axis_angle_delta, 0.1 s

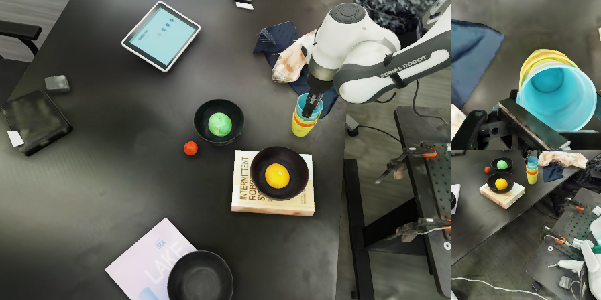R 533 -180 150, 1 0 -100, 34 94 0, 80. Camera 749 396 976, 3 -44 -90, -100 -7 0

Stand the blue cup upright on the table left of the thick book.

position: -0.9 0.2 1.1; rotation: 0.07 0.57 0.82 1.3; gripper: 4.0
